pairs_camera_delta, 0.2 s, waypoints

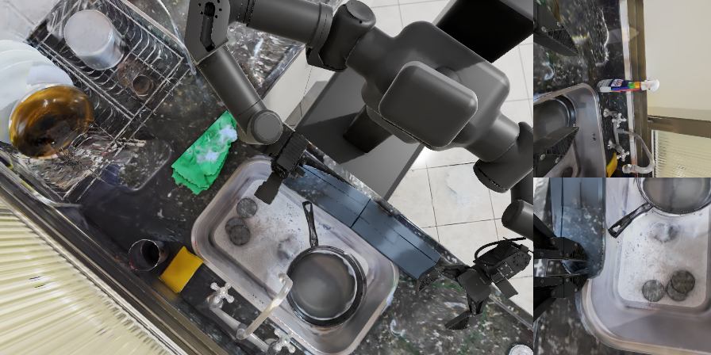R 61 -18 1130, 7 18 98, -83 -53 16, 22. L 391 334 945, -77 61 17, -61 -79 10, 108. Camera 1141, 0 -13 -99

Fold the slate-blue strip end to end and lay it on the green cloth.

R: position x=-1 y=-1 z=+0 rotation rx=+0.0 ry=-0.9 rz=-7.4 grip=-22
